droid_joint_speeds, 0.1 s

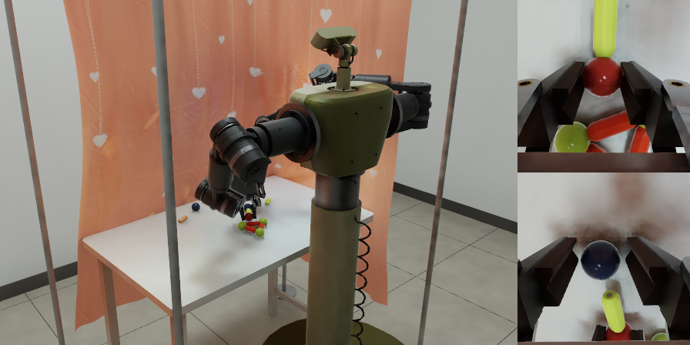R joints -2 115 -44 -37 -50 -54 -79, 500 -50 25, 5 18 -98, -75 -64 -15, 42. L joints -122 -106 152 -83 -23 97 -35, 414 21 32, 9 -23 -97, -57 -81 14, 31. Camera -988 1149 863, 72 -60 -34, -64 -77 0

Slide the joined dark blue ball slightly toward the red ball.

[0.00, 0.00, 0.00, 0.00, 0.00, 0.00, 0.00, 0.67, 0.00, 0.00, 0.00, 0.00, 0.00, 0.00, 0.00, 0.66]
